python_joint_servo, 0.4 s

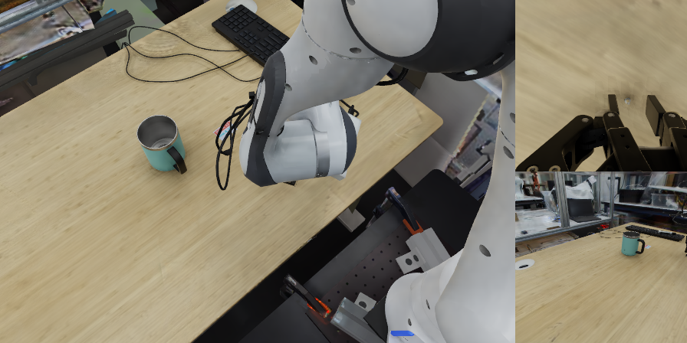R joints -1 26 1 -153 32 181 -64, 375 -45 27, 0 0 -100, -50 87 0, 32. Camera 117 286 842, 35 -29 -89, -64 -77 0
arm.servo_j([-0.013, 0.455, 0.023, -2.668, 0.564, 3.153, -1.109])
arm.gripper.move(0.032)

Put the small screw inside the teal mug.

arm.servo_j([-0.039, 0.484, 0.046, -2.656, 0.565, 3.174, -1.115])
